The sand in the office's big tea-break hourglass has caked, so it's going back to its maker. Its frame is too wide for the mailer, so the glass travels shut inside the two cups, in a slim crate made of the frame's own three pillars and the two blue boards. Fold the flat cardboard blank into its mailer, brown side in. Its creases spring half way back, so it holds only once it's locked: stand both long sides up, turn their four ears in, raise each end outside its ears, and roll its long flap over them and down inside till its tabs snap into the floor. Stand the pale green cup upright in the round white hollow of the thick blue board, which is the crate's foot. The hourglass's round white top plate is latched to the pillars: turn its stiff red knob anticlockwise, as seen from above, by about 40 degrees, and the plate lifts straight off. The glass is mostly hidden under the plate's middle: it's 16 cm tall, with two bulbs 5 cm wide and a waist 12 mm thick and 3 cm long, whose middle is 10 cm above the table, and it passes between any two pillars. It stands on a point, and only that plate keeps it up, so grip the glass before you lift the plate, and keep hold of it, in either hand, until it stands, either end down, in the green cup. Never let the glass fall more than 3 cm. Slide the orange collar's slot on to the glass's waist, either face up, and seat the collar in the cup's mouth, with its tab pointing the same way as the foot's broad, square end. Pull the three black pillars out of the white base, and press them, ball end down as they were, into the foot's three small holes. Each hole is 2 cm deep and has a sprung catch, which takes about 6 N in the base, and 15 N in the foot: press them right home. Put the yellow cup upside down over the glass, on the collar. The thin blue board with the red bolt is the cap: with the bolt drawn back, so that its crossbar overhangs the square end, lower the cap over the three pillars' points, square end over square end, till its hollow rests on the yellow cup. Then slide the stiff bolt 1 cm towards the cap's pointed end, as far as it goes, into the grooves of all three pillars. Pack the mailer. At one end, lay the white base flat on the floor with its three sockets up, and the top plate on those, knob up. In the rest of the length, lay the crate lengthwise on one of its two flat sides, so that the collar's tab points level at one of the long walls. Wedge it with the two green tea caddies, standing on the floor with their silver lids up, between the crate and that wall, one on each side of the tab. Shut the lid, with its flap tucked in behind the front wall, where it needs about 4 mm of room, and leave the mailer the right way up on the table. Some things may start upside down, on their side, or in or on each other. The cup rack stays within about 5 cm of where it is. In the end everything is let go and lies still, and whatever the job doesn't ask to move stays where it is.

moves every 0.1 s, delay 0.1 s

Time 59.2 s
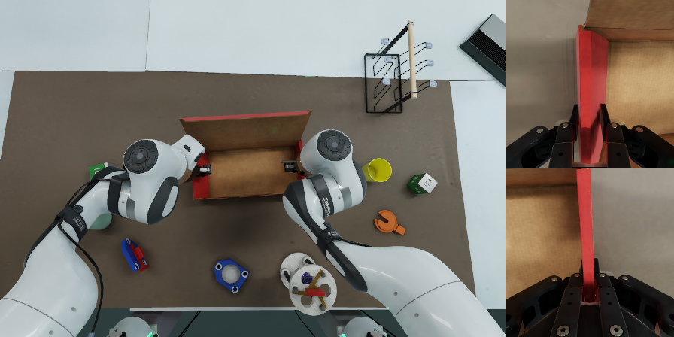C583 R546717274501600500600499502009e583599173 L462715270510599502599490506028e415595171

R498505498 L492513500498501512500
R498505498 L490509500498501508500
R498505498 L490507500499500506500
R498505498 L490506500499500505500
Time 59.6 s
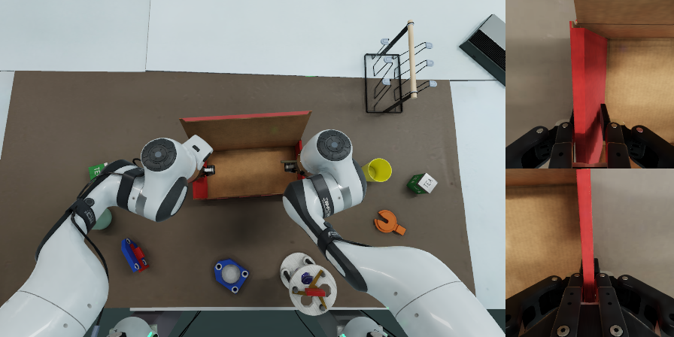C583 R546717274501600500600499502009e583599173 L462717270504600501600496506028e417596173

R498505498 L490505500499500505500
R498505498 L490505500499501505500
R498505498 L491505500499501505473
R498505498 L491505500499501505473
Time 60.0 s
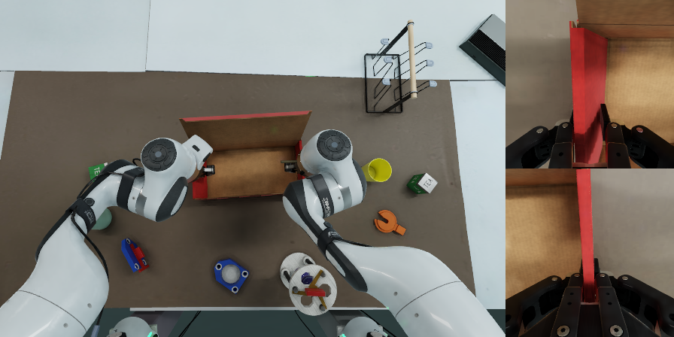C583 R546717274501600500600499502009e583599173 L461717270503600501600497506026e417596173

R498505498 L492505500499500504474
R498505498 L497504501500500501488
R498505497 L500504501500500501491
R498505497 L500504501500500500491
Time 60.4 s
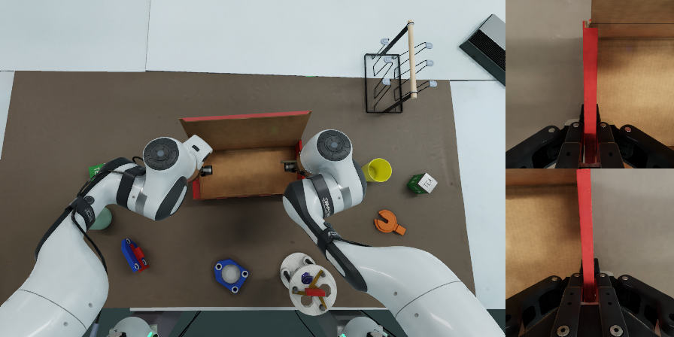C583 R546717274501600500600499502009e583599173 L460717270500600500600500506010e417596173

R498505497 L500504501500500500491
R498505497 L500504501
R498505497 L500504501
R498505497 L500504501
R498505497 L500504501
R498505497 L500504501
R498505497 L500504501
R498505497 L500504501
R498505497 L500504501
R498505497 L500504501
R498505497 L500504501
R498505497 L500504501
R498505497 L500504501
R498505497 L500504501
R498505497 L500504501
R498505497 L500504501
R498505497 L500504501
R498505497 L500504501
R498505497500499501521 L500504501500500500521
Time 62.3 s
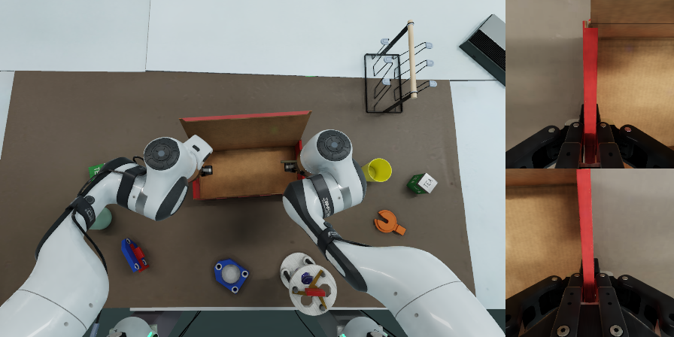C583 R546717274501600500600499502009e583599174 L460717270500600500600500506010e417597173

R498505497500499501521 L500504501500500500521
R498505497500499501520 L500504501500500500521
R498502497500499501510 L500501501500500499511
R498493497 L501496502
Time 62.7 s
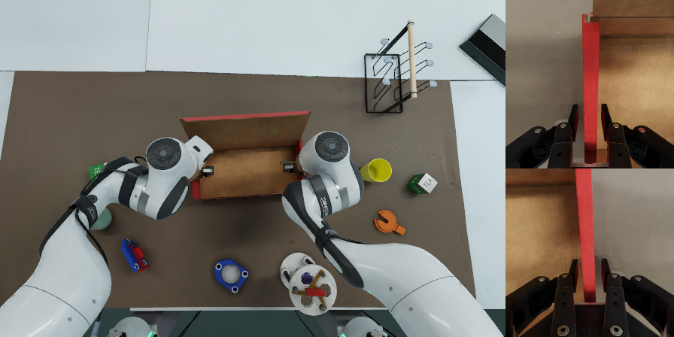C583 R546722274501600500600499502030e582600175 L459720270499600498600501506030e417597174

R498486497 L501492502
R499487497 L500492501
R499487497 L499493499
R499489496 L499495497
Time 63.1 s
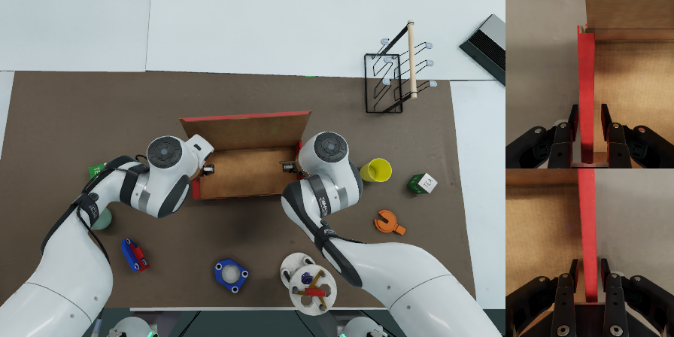C583 R546720275501600501600499502030e582600174 L460719271499600500600501506030e417598175

R500493495 L499496496
R501498494 L499496495
R501492495 L500487495
R501483496 L500478494
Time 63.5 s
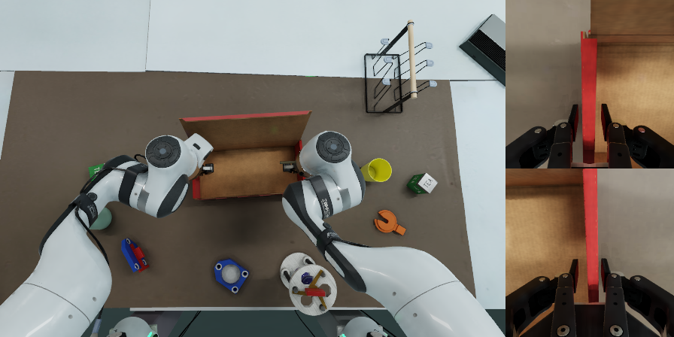C583 R546718274500600501600500503030e583598173 L460718272500600500600500506030e417597174

R500469498 L499466494
R500457500 L499456492
R500450501 L499450493
R499447503 L500448494
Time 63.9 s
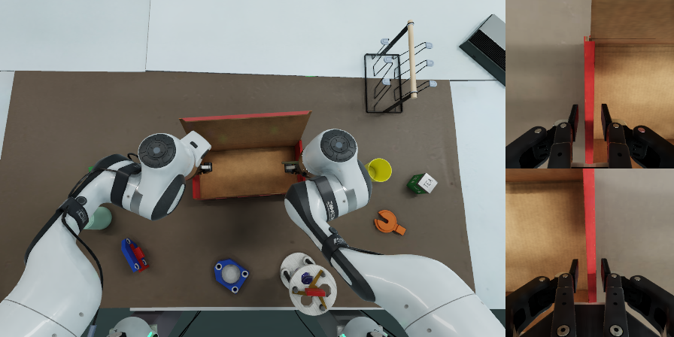C583 R546707272500600500600500503030e585596169 L459707271500600501600500506030e415594170

R507443504 L488449490498501500540
R514440505 L476451485498501500540
R524446505 L465463481498501500540
R531453506500499499500 L459473477498501499540
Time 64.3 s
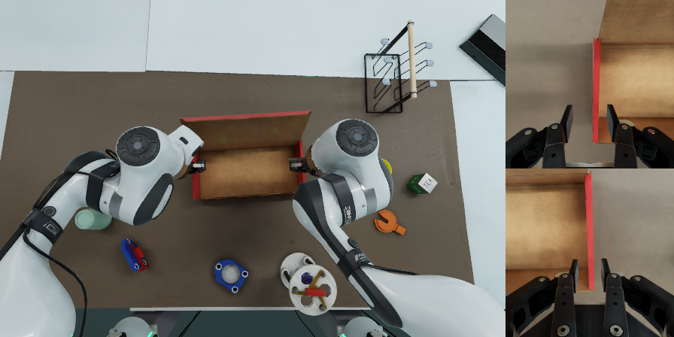C583 R548690271499600499600502503030e589592163 L454691270499600502600501506056e412590162

R534461506 L458483474498501499533
R536466506 L457491471498500499521
R537469506 L458494469498500499509
R537470506 L459495469
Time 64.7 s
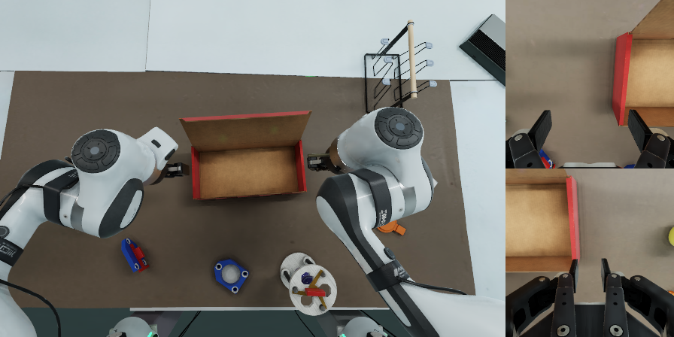C583 R557678271498600499600502504030e593589159 L441686265499600502600501507088e407586154

R539470505 L459495470
R541469505501499497500 L458496470
R542470505 L459496471
R540473505501499497500 L458498471
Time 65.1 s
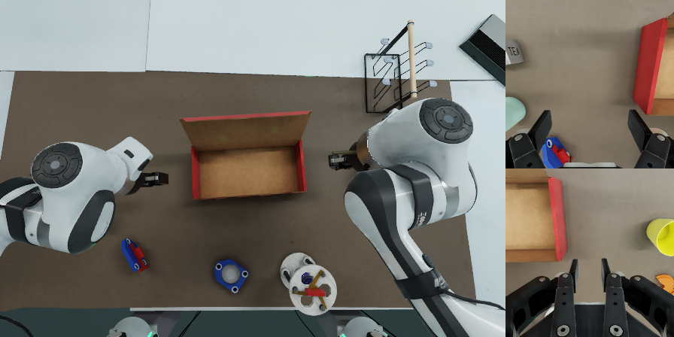C583 R568669270498600499600502505030e596587155 L428685259498600501600502507088e403584146

R539475505 L458499471
R536478505501500497500 L459500472
R533482506501500497500 L459502472
R529485506501500497500 L459503472
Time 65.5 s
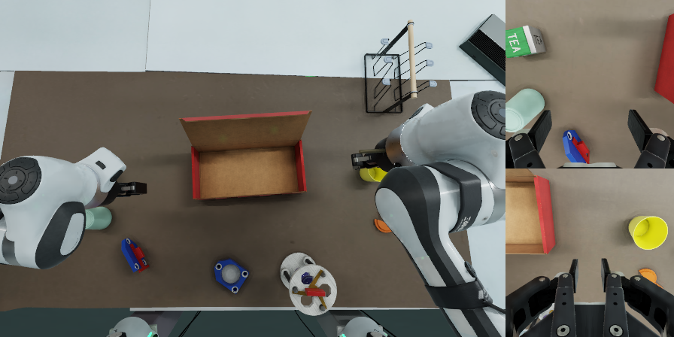C583 R577662270497600499600503506030e598586152 L415684253499600500600501507088e400583139

R526487506500500497500 L459504474
R520491506500500496500 L458505475
R514494507500500496500 L457507476
R510497507501500496500 L458508477
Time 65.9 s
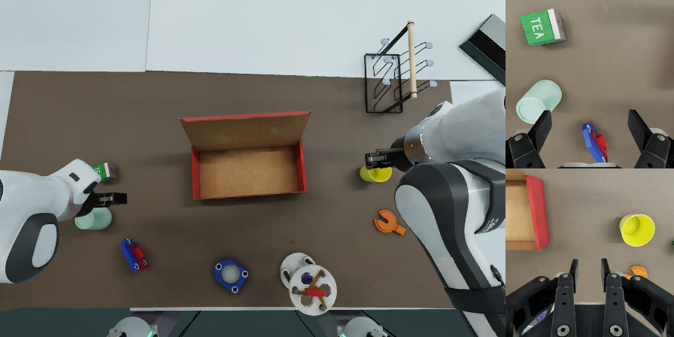C583 R581659269497600499600503506030e599586151 L402686246500600499600500508088e398583133

R509498507501500497500 L458511477
R509498507501500497500 L458513477
R509498507501500497500 L460514478
R507498507 L472510483
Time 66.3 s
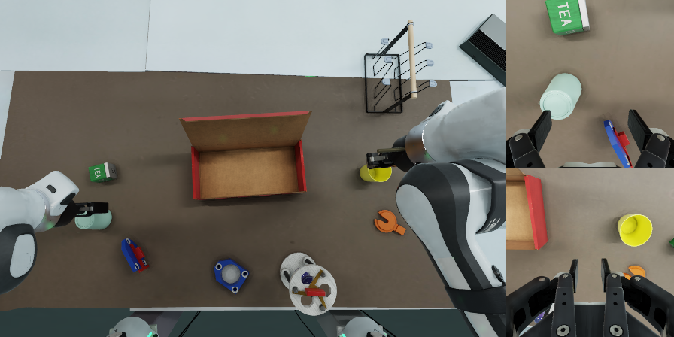C583 R582659270498600499600502507030e600586151 L389690241500600499600500508088e396583129

R505499506 L477512486
R502501504 L481513489
R500502503 L482514489
R499503503 L483514490
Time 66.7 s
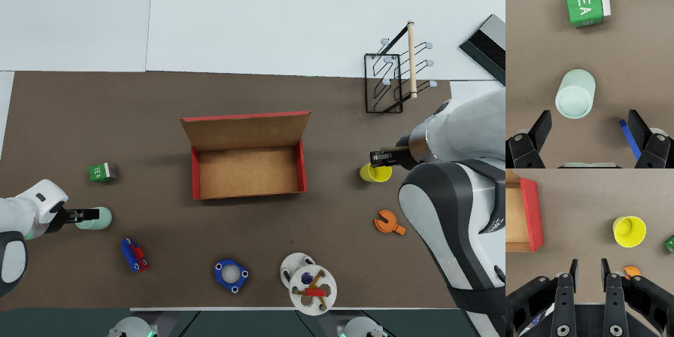C583 R584658270500600500600500507030e600586152 L383694238500600499600500508088e396583127

R499502503 L486510492
R499502502 L489509494
L492509496
L493510497
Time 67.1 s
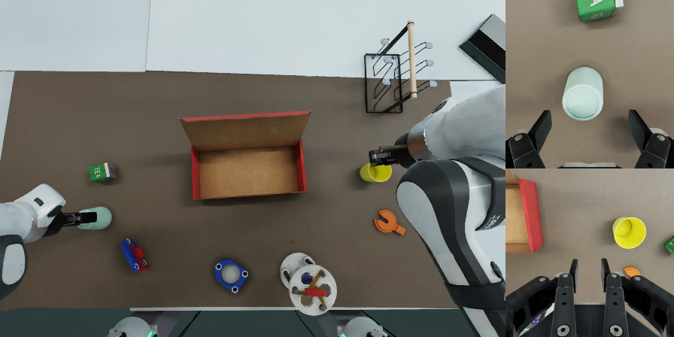C583 R584659271500600500600500507030e599586152 L381697236501600500600499508088e396583127

L493510497
L492511498
L492512498
L492510499
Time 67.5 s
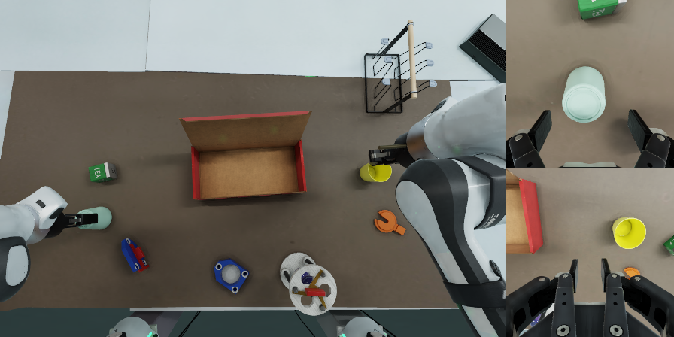C583 R584659271500600500600500507030e599586153 L380699235501600500600499508088e396583127

L493508500
L493506501
L493505501
L495504501
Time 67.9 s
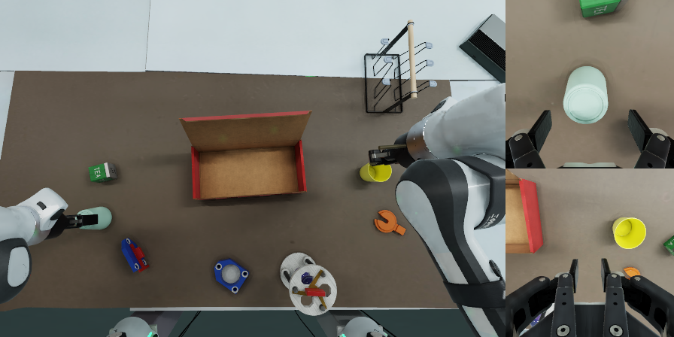C583 R583659271500600500600500507030e599586153 L379700235500600501600500507088e395583127

L497504501
L499503502
L501502502
L501501502
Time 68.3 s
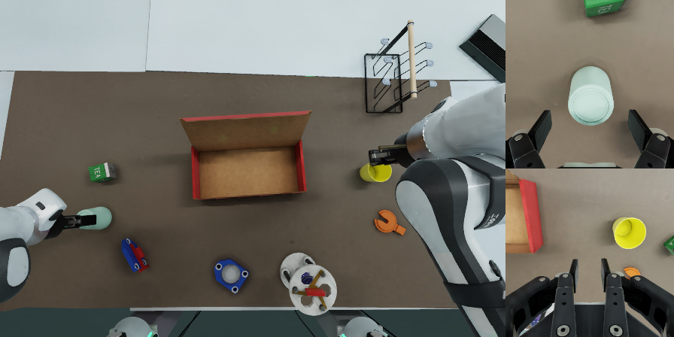C583 R583659271500600500600500507030e599586153 L378701235500600500600500506088e395583128

L502500502
L502499502
L501498502
L500498501
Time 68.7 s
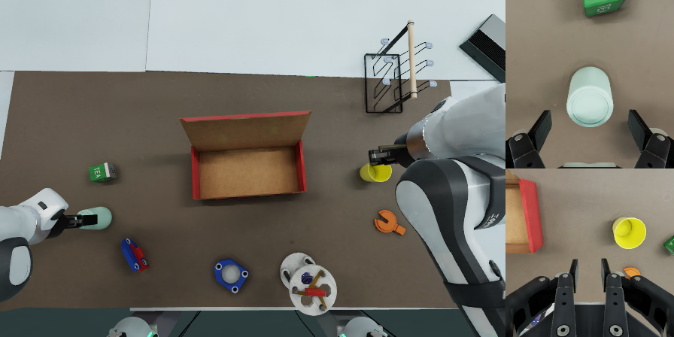C583 R583659271500600500600500507030e599586153 L379701235500600500600500506088e395583128

L500498501
L500498501
L500498501
hold
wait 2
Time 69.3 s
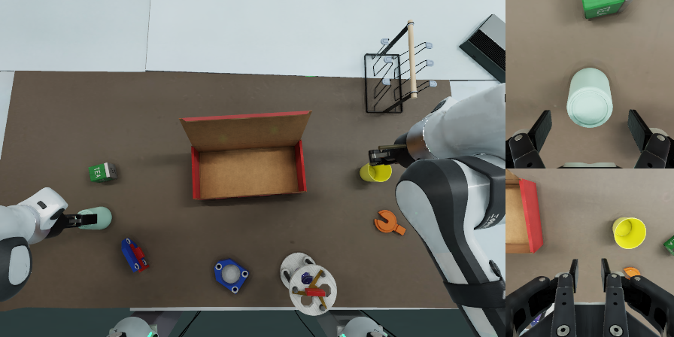C583 R583658271500600500600500507030e599586153 L379701235500600501600500506088e395583129

hold
L500507499
L500513499
L501517499
L501516500
L501516500
L502514499
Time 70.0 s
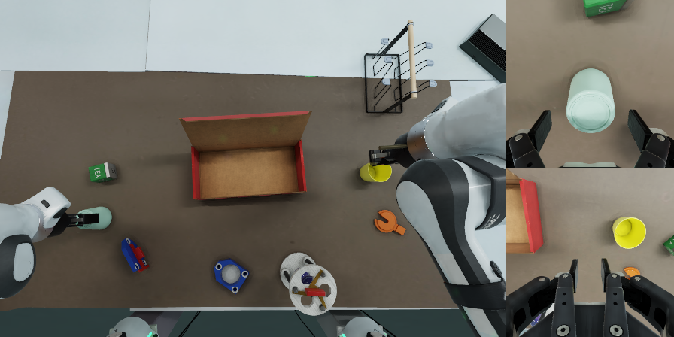C583 R583658271500600500600500507030e599586153 L378704235499600499600501506088e395583131

L502513498
L502513498
L502513497
L502512497
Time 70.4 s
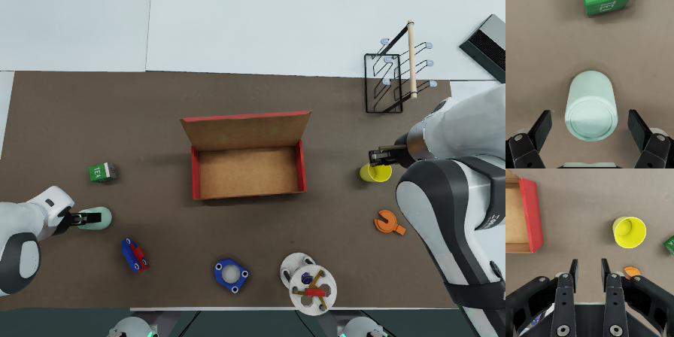C583 R584659271500600500600500507030e599586153 L378707236499600499600501506088e395583133

L502510497
L503508498
L503507498
L503505498
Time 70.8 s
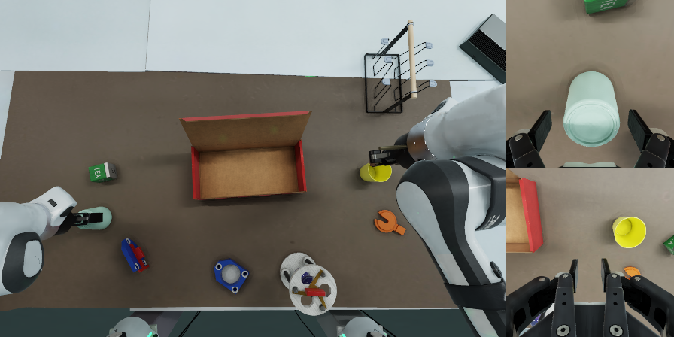C583 R584659271500600500600500507030e599586152 L378708236499600499600501506088e395583134

L503505498
L503505498
L503505498
L503504497
L502502498500500499460
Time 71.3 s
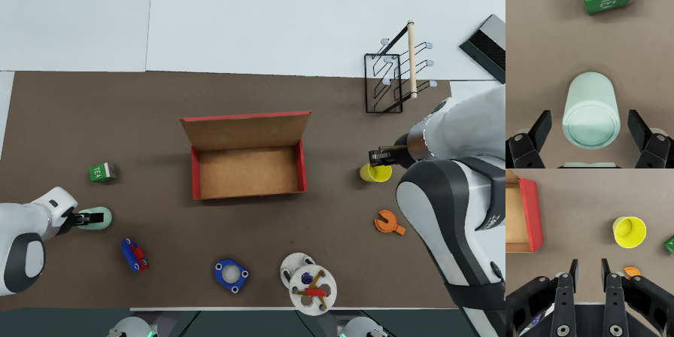C583 R584659271500600500600500507030e599586152 L378709235499600500600501506088e395583134

L502500499500500499460
L501499500500500499460
L501499500500500499460
L501499500500500499460
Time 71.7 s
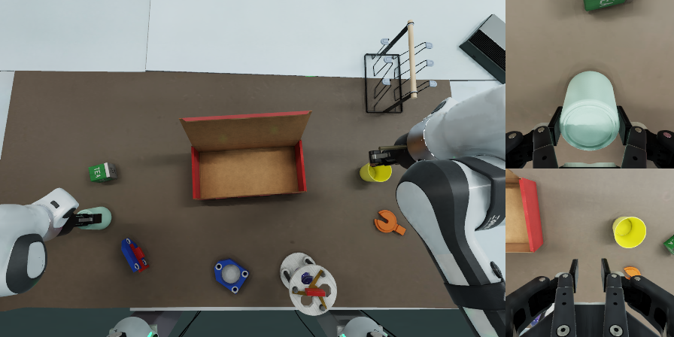C583 R584659271500600500600500507030e599586152 L378710235499600500600501506063e395583134

L501499500500500499460
L501499500500500499460
hold
hold
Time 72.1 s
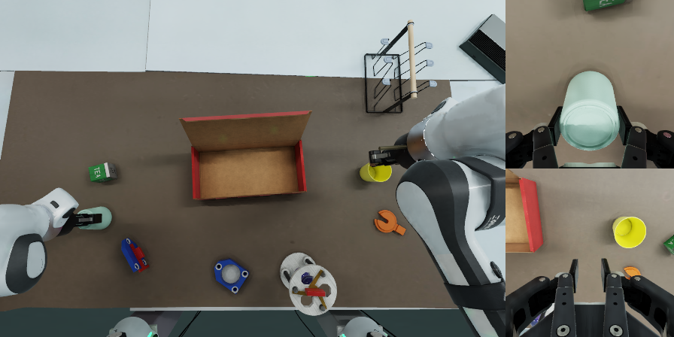C583 R584659271500600500600500507030e599586152 L379710235500600500600500506063e395583134

hold
hold
hold
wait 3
R493497496496503507540 L501484500
